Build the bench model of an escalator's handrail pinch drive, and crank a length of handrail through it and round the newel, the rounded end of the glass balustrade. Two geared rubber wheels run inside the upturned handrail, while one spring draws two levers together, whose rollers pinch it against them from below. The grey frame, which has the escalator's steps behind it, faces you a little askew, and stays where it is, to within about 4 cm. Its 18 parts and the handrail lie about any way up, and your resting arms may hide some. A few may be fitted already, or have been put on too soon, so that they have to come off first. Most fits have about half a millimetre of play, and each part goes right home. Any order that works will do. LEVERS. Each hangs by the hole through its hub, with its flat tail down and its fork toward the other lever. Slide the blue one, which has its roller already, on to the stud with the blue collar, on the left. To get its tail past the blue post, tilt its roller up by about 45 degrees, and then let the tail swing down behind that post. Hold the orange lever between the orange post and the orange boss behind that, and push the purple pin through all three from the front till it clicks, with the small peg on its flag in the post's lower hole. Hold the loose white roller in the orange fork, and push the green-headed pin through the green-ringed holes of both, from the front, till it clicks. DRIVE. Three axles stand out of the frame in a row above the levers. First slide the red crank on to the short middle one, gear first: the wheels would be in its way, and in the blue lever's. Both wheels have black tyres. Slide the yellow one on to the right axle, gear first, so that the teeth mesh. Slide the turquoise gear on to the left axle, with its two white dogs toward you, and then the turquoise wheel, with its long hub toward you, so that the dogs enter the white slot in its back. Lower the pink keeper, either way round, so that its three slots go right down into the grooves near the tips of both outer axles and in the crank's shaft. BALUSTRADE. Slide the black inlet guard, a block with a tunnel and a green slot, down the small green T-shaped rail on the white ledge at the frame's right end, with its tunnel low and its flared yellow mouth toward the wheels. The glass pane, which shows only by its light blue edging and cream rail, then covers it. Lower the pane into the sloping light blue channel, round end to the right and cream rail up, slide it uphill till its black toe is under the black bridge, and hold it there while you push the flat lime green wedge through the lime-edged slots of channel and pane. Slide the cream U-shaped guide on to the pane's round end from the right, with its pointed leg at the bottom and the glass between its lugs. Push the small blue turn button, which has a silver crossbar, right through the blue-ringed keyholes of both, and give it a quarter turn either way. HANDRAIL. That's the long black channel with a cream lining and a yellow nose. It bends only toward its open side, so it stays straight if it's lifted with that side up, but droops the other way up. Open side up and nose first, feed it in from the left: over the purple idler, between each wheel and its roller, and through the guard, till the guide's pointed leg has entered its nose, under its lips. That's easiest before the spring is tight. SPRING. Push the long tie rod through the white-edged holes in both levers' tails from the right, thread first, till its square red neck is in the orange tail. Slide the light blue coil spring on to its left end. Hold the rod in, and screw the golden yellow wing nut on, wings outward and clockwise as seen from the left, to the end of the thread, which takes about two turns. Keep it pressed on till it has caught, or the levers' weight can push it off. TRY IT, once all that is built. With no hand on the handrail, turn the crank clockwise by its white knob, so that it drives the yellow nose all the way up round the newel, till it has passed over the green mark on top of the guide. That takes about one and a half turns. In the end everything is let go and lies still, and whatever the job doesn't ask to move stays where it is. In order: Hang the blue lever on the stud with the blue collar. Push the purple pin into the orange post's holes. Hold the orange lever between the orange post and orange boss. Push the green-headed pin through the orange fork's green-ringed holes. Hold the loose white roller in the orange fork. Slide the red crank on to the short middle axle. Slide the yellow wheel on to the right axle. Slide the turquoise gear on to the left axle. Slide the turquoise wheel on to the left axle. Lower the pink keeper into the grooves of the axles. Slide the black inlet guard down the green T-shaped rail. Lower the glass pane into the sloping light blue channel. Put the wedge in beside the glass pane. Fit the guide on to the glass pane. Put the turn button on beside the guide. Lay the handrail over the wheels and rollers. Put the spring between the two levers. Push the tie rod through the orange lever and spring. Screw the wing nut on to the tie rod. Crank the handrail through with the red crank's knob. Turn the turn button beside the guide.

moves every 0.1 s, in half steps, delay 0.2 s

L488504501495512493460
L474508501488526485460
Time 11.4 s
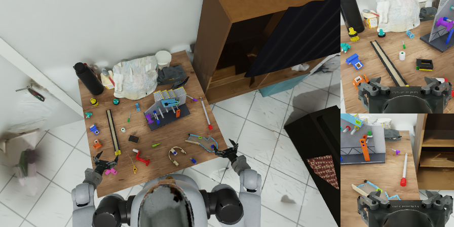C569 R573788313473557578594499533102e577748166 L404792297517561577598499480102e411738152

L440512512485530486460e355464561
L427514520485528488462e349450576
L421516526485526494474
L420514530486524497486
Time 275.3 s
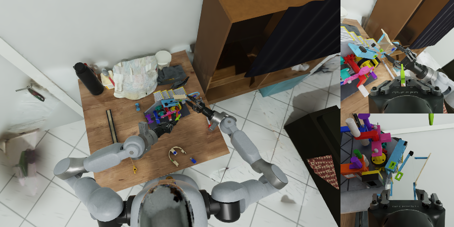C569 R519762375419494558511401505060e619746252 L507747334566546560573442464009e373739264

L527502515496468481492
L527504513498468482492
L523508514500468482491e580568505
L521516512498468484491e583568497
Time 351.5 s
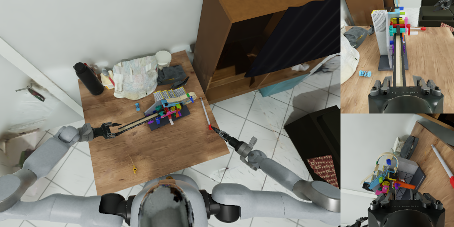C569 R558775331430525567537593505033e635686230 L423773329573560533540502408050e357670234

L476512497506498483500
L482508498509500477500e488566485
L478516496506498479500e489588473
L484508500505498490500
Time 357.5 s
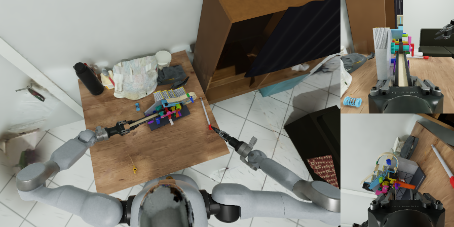C569 R558775331430525567537593505033e635686230 L444783340589526539540499408036e355701249

L512500505e500512498
L512500505e500514498
L510500505
L506502503
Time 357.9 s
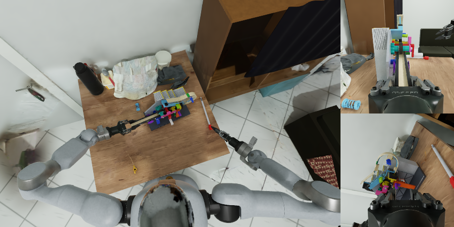C569 R558775331430525567537593505033e635686230 L446783341589526539540499408036e355702249

L504502502
hold
hold
hold
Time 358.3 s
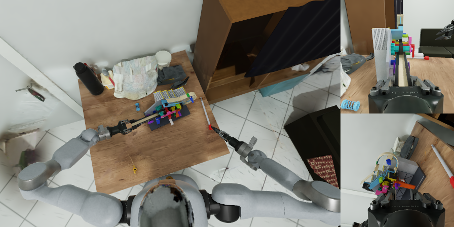C569 R558775331430525567537593505033e635686230 L447783342589526539540499408036e355703249

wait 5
L504500500
L510500503
L513500505
L513500505
L512500505
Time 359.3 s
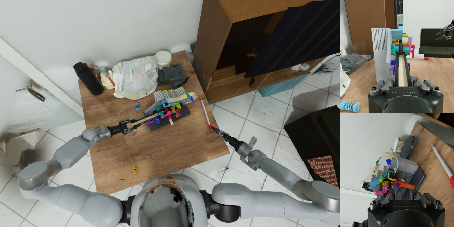C569 R558775331430525567537593505033e635686230 L448783342589526539540499408036e355703250

L512500505
L513500505498500500490
L512500503e500510496
L508500503e499510492
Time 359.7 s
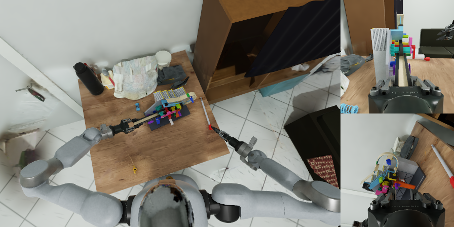C569 R558775331430525567537593505033e635686230 L451783344589526538540499408036e356703252

L506500501
L506500503
L510500503
L510500503
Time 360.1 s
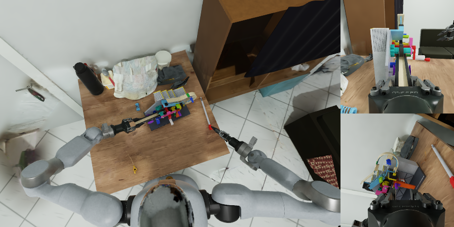C569 R558775331430525567537593505033e635686230 L452783344589526538540498408036e356705252

L506500503
hold
hold
hold
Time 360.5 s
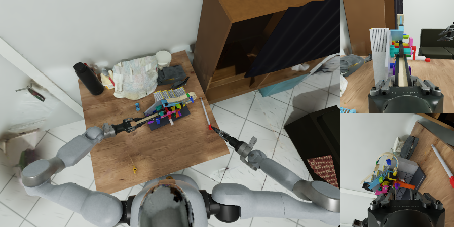C569 R558775331430525567537593505033e635686230 L454783345589526538540498408036e356705253

hold
L500500500500500502515
L500500500500500502515
L500500498500500500514
L498498500500498500505
hold
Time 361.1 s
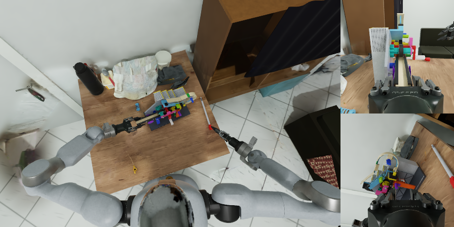C569 R558775331430525567537593505033e635686230 L454783345589526538540498408047e356705253

hold
hold
L490498495
L479494492500502498500
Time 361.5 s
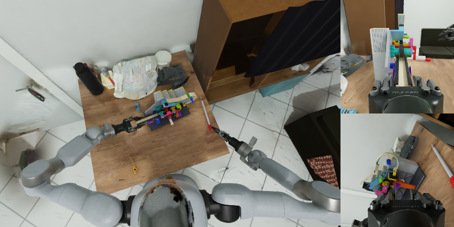C569 R558775331430525567537593505033e635686230 L454783345588526539541498409050e356705252

L456490481
L438486479
L445486484
L444492496494490499493
